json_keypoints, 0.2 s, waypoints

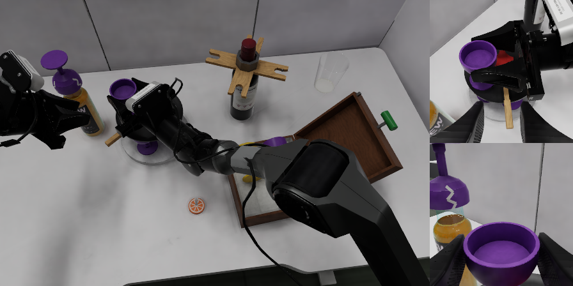R 476 144 160, 74 67 -1, 67 -74 -2, 56. L 385 210 223, 45 -62 -64, -81 -59 0, 29. Camera 17 1 694, 51 -5 -86, -10 -99 0
{"right": {"points": [387.7, 63.0, 160.4, 450.8, 171.8, 160.6, 501.7, 116.0, 158.9]}, "left": {"points": [330.4, 284.5, 299.9, 364.9, 196.0, 222.6, 404.4, 225.0, 222.6]}}

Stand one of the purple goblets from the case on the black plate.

{"right": {"points": [386.3, 56.0, 159.3, 452.1, 161.5, 158.8, 496.3, 113.9, 158.4]}, "left": {"points": [330.4, 284.5, 299.8, 364.5, 195.5, 222.6, 404.9, 225.3, 222.5]}}
